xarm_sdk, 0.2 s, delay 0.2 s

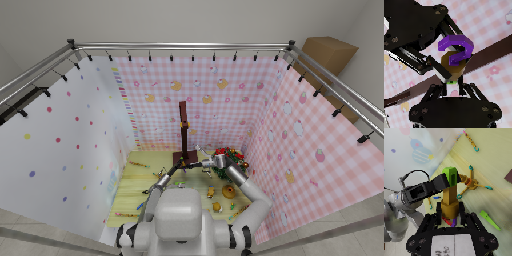R 422 15 223, 5 94 -35, 63 -30 -72, 26. L 454 39 247, 79 -60 11, 42 41 -81, 16. Camera -113 -31 1173, 69 0 -72, 0 -100 1
right.set_servo_cartesian([422.0, 14.7, 222.5, -115.7, -37.2, 13.1])
right.set_gripper_position(311)
left.set_servo_cartesian([454.0, 39.3, 246.6, -82.1, 35.1, -122.6])
left.set_gripper_position(191)

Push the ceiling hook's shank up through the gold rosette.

right.set_servo_cartesian([421.8, 14.5, 222.5, -115.8, -37.2, 13.0])
right.set_gripper_position(173)
left.set_servo_cartesian([453.8, 39.0, 246.6, -82.1, 35.1, -122.7])
left.set_gripper_position(34)
